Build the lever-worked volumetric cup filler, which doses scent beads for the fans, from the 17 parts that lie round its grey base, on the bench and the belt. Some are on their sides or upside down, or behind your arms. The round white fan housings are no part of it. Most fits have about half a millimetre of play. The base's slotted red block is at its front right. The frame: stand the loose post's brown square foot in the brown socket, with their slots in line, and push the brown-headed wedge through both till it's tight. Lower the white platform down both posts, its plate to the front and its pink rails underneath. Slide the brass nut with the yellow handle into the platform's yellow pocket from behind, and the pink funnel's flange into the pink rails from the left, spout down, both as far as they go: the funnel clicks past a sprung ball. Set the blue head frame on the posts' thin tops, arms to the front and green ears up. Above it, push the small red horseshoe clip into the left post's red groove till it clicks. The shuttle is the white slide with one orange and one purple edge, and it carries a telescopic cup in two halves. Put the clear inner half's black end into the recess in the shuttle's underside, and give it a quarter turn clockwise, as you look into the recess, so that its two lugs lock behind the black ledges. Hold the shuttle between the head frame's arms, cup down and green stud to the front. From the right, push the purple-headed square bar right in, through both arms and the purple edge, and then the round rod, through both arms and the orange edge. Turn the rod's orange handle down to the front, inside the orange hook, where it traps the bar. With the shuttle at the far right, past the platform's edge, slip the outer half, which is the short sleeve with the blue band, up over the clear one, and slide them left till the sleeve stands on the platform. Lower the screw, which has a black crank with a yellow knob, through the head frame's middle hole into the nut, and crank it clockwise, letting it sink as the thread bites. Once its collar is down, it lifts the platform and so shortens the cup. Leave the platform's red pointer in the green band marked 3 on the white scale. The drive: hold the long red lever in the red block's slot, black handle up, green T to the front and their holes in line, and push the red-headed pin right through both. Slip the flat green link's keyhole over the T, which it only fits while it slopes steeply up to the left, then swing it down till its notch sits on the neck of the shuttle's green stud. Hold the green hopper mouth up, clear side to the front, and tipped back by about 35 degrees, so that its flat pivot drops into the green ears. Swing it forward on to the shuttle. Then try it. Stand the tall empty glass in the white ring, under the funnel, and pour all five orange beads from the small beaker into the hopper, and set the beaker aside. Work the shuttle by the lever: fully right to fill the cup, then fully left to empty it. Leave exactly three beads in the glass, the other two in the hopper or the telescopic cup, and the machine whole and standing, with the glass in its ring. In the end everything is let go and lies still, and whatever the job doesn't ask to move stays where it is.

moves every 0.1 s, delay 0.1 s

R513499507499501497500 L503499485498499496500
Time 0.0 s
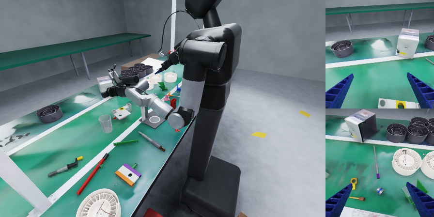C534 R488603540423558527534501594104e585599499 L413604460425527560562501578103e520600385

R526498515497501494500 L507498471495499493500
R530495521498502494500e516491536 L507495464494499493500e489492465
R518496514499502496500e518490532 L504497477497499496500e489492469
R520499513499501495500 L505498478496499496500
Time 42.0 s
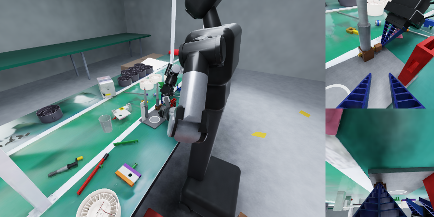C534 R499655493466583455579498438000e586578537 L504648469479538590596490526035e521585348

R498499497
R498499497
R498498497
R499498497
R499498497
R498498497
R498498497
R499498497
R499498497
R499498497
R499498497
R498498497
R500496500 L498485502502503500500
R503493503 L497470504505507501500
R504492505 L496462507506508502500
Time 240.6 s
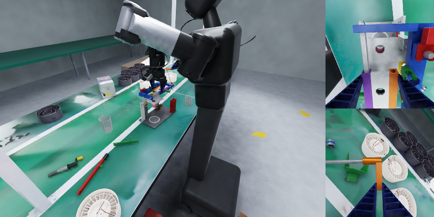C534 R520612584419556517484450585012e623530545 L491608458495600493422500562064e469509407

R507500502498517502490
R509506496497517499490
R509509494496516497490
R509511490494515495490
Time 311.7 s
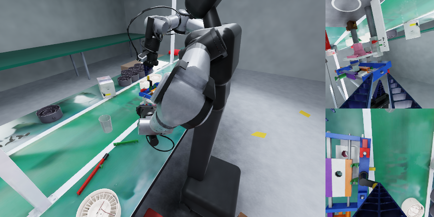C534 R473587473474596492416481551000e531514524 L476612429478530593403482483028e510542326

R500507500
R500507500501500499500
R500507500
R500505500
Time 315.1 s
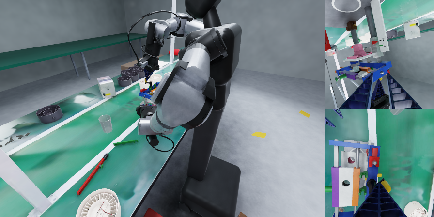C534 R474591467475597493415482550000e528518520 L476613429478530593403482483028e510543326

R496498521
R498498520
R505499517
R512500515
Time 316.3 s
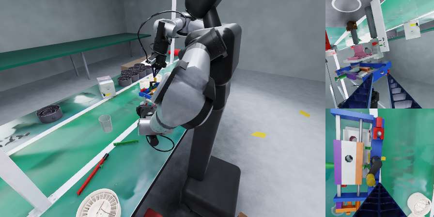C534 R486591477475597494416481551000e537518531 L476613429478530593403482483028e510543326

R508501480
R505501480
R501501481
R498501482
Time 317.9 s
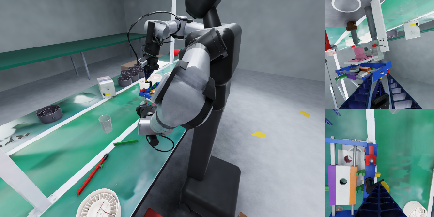C534 R473591469475597493415482550000e528522521 L476613429478530593403482483028e510543326

R500498520
R505499519
R512500514
R517500511
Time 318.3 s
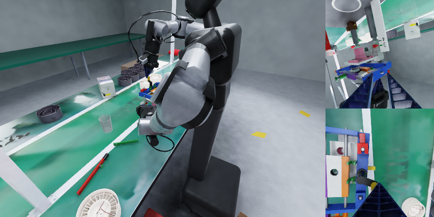C534 R474590476474596493416481551000e532522526 L476613429478530593403482483028e510543326

R512501506
R511502504
R513502503
R513502504
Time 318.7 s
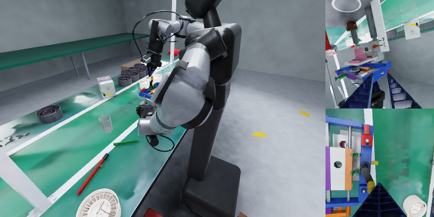C534 R479590478474596493416481551000e535522530 L476613429478530593403482483028e510543326

R509502503
R507502500
R508502499
R508501499
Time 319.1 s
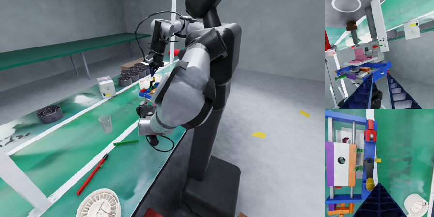C534 R482591478474596493416481551000e536522532 L476613429478530593403482483028e510543326

R508501499
R508501499
R508501499
R506501500e500505502
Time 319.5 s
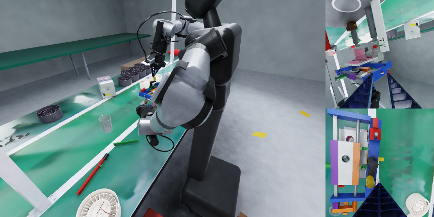C534 R484591478474596493416481551000e537522532 L476613429478530593403482483028e510543326

R503501500e500506501
hold
hold
hold
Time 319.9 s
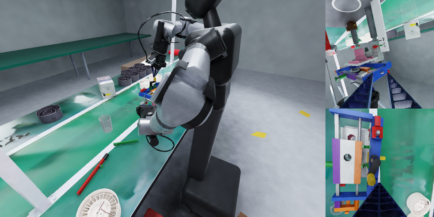C534 R485591478475597493416481551000e537523533 L476613429478530593403482483028e510543326

hold
R497493501498501501500
R493485503497503503500
R488485505495506506500
R485489505493507507500
R484495506491509508518
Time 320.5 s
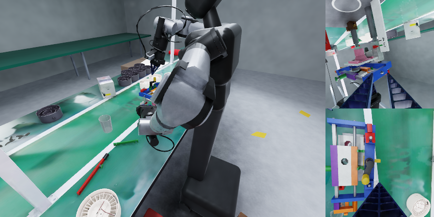C534 R482586479469594489420480556000e539523535 L476613429478530593403482483028e510543326

R482497507490510509518
R482500508490510510523
R482500509490511510513
R484501510489511510507
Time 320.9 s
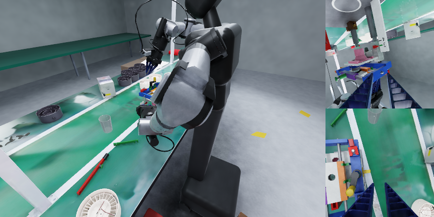C534 R473585481453586481432479571025e546527541 L476613429478530593403482483028e510543326

R484500512489511511500e520521514
R486501515490512510500e521521513
R487501516490512509500
R489501519490512509500
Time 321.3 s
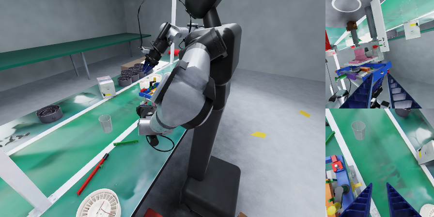C534 R466585487437574478449482584029e554534546 L476613429478530593403482483028e510543326

R490501521490512509500
R492503523490513509500
R494504524490513509500
R497506526490513508500
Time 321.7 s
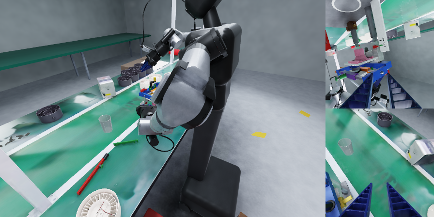C534 R461585496423561481469489594029e563541550 L476613429478530593403482483028e510543326

R498506527490513507500
R501509529489514505500
R503510530489514505500
R505512531489514504500e527524498
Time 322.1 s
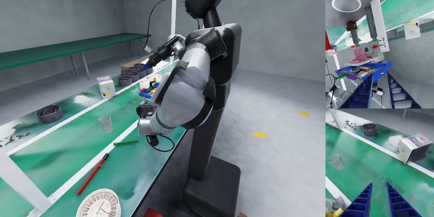C534 R461588509413549490492505600029e575550551 L476613429478530593403482483028e510543326

R507515530489514503500e526524496
R509516530488514502500
R512518530488514501500
R507511520494509501500
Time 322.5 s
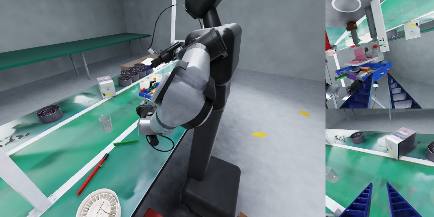C534 R464594519411545499509520598029e584557550 L476613429478530593403482483028e510543326

R509513518493508500500
R512516523489511500500
R510514519493509498500
R511513517493509498500
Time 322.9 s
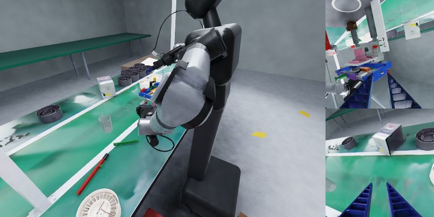C534 R468600527411545506522532592029e591561548 L476613429478530593403482483028e510543326

R515516521490511499500
R512514516493508499500
R513514516493508498500e513509493
R517518520490511498500
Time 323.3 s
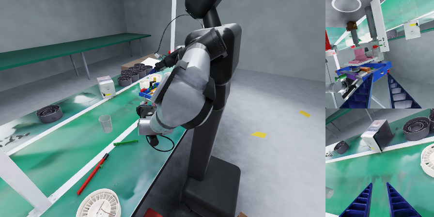C534 R473605534413548512534542584029e596564546 L476613429478530593403482483028e510543326

R514515516493509498500
R514513515493508498500
R518517518489511498500
R515515515493508498500
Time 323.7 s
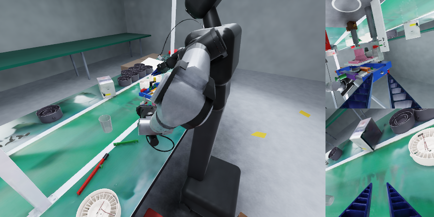C534 R479611540416552517547552572029e601566544 L476613429478530593403482483028e510543326

R515514514493508498500
R520517517490512497500
R516514514493509497500
R516512513493508498500
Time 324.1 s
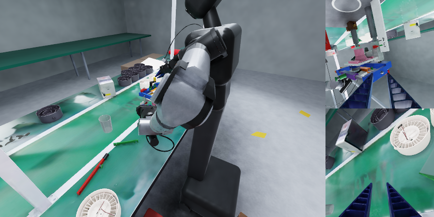C534 R487619547422558522559558556029e607567542 L476613429478530593403482483028e510543326

R522516517490512498500
R518514514494509498500e511504493
R518512512494508498500
R523515515490512497500
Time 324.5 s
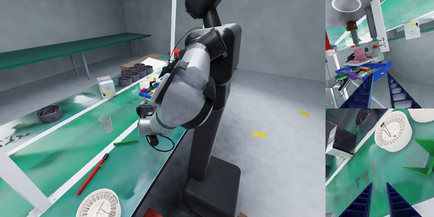C534 R494624552426562525567563540029e611568539 L476613429478530593403482483028e510543326

R519513513493509497500
R519511513494509498500
R525514516492512498500
R520512513494509498500
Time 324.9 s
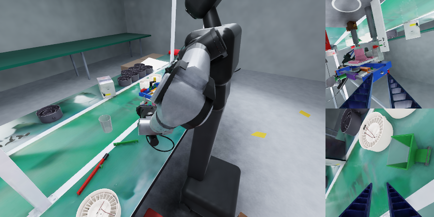C534 R504630557433568529574564521029e616567537 L476613429478530593403482483028e510543326

R520511511494509498500
R526513514491512498500
R521511512493509498500e509503492
R521509513495509498500e509503492
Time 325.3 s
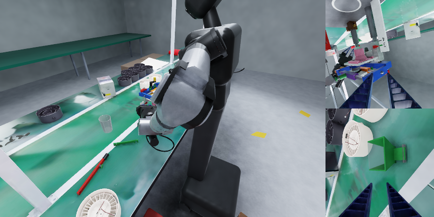C534 R511634561438572530577564506029e620567535 L476613429478530593403482483028e510543326

R527511513492513498500
R524511511494510498500
R523509512494510498500
R528510513492512498500
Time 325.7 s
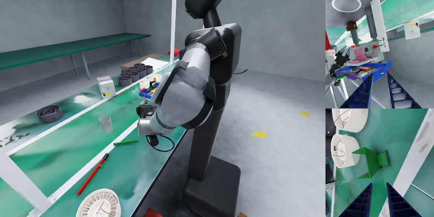C534 R521638565444577531578562488029e624567533 L476613429478530593403482483028e510543326

R524508512495509498500
R524507511495510498500
R529508512492512498500
R526508511494510498500
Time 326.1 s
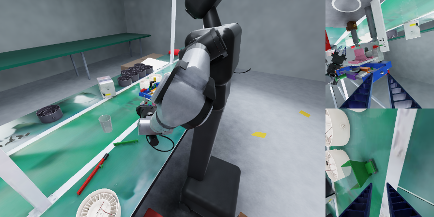C534 R533642570452582531575557466029e628565531 L476613429478530593403482483028e510543326

R526506512495510498500e508498493
R530506511493512498500
R528506511494510498500
R528505511494510499500
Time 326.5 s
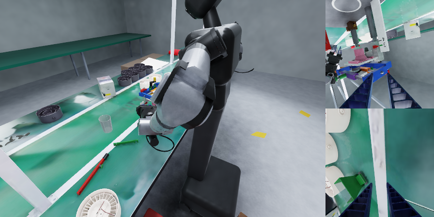C534 R543645573458586530571552452029e631563529 L476613429478530593403482483028e510543326

R532504512493511498500
R530504511494510498500
R530503510494510498500
R534503510493511497500
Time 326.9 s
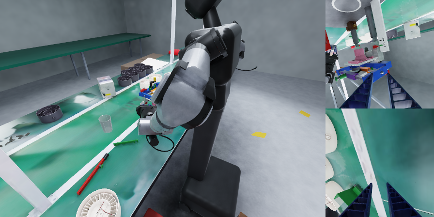C534 R554647577464589527563545437029e635560528 L476613429478530593403482483028e510543326

R532502511494510497500
R532501509493509497500e505497496
R535500508492510497500e505497496
R533500509493511498500
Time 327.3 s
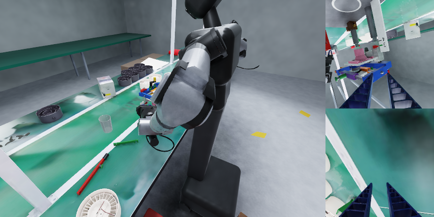C534 R568647580471593521555535424029e637557527 L476613429478530593403482483028e510543326

R534499508494509497500
R535498508493509496500
R535497508493509496500
R535496507493509496500
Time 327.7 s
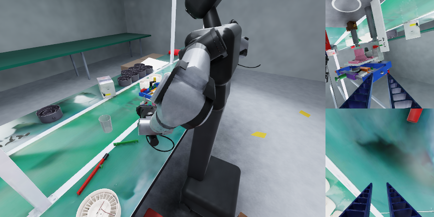C534 R582647582477596515544524414029e639554526 L476613429478530593403482483028e510543326

R537496506492510495500
R535496506493509496500
R530498506495507496500
R526499504495506496500
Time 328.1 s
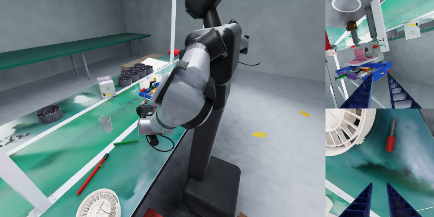C534 R596646584484598506534512407029e639551528 L476613429478530593403482483028e510543326

R520499504496505497500
R516499504497504498500e497503502
R508499502
R506500502499502500500
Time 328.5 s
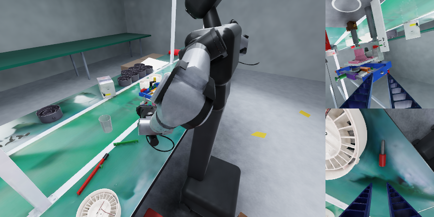C534 R604646584488599502528505404029e638551529 L476613429478530593403482483028e510543326

R507501502498502499500
R507502502498502499500
R505501502499501499500
R506501501499501499500
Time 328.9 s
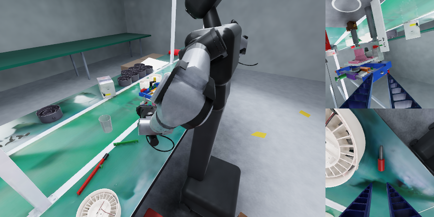C534 R607647585489599500525502403029e637551529 L476613429478530593403482483028e510543326

R505501501499501499500
R505501501499502499500
R504500502
R502499502
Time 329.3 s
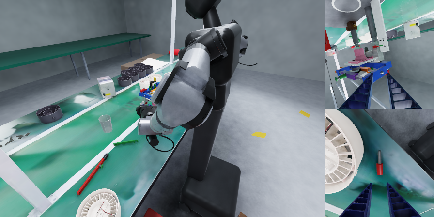C534 R609647585490600498523501403029e637552530 L476613429478530593403482483028e510543326

R500499501
hold
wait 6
R500509499499500501500
R500516499499500503500
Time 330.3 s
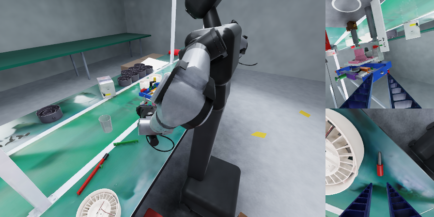C534 R610647585490599498523501403029e637552530 L476613429478530593403482483028e510543326

R502518498499501503500
R502510499
R500508499
R499509499
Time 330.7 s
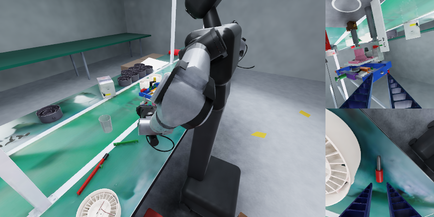C534 R610653585487599497523500403029e635556530 L476613429478530593403482483028e510543326

R499509498
R500508500
R500507500
R500506499
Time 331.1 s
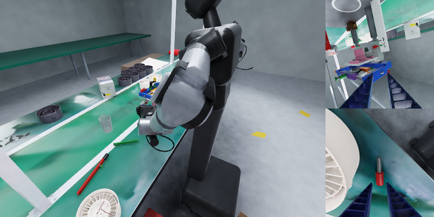C534 R609656585487599497523500403029e633557531 L476613429478530593403482483028e510543326

R500506499
R500507499
R501505499
R501502499499500500471
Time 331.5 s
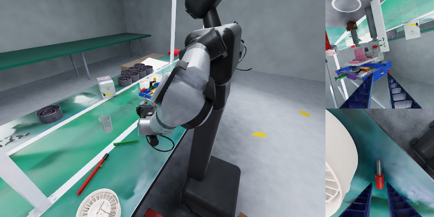C534 R609658584487599497523500403029e632559531 L476613429478530593403482483028e510543326

R501501500499500500471
R500501500500500500485
R500501500500500500487
R501501499500500500487
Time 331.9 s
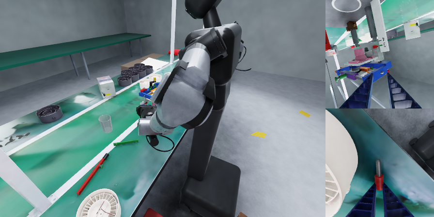C534 R609658585487599497523500403014e632559531 L476613429478530593403482483028e510542326

R501501499500500500487
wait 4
R498490496500498501490 L491498497492499499500
R496478493500496501490 L482496495485497498500
R491473491499493502490 L482497496483497498506
R487474488499490503490 L485504495483498498506
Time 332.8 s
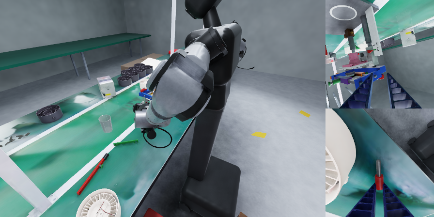C534 R608653582486599496527500404014e635556529 L470613427475544586404481482029e507535326

R484478483499487504490 L487511494483499498500
R482479480500484504490 L489517493482499497500
R480483477500483505490 L491520492483500497500
R478485475499483506490 L492520493484502497500
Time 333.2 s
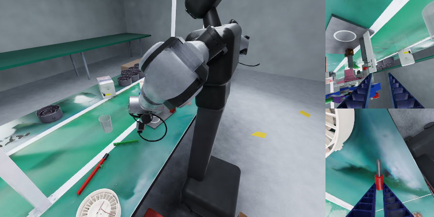C534 R601644574481598491546501411014e639551527 L465619424476566571403480485033e503528328

R487492484499490503490 L496513495490501498500
R487494484499490504490 L495513493490502499500
R482492477499485506490 L496521489485502497500
R486494484500490504490 L495513493489502499500
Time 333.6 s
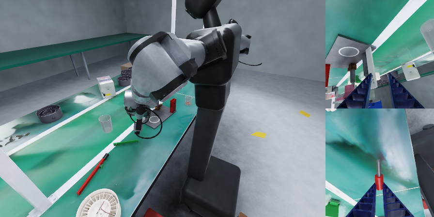C534 R594640566476596486562504422014e641551525 L463627420480579557402482491033e496527332

R486495484500490504490e501507494 L496512494490503499500
R482494476499485506490e501509493 L495520487485503498500
R485495484500490505490 L495512493491502499500
R485495485500490505490 L495510492491503499500
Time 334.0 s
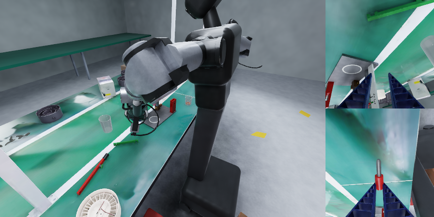C534 R588638557473594480575508434014e642553523 L461633416484589543401483498033e491530335

R482495476500486507490 L494517484485504498500
R487496482500491505490 L494510491490502499500
R487496481499490505490 L493509491490502499500
R483495475500485508490 L492514483485504499500
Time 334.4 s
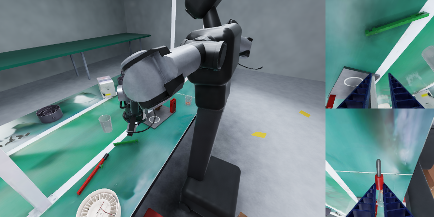C534 R582637550469592476583514446014e642554521 L459638411487595528401485505033e489536337

R487497482500490506490 L493508490491503500500
R487497481500491505490 L492507489491503500500
R483495474500487508490 L489511481485504499500
R487496481499490506490 L491507488490502500500
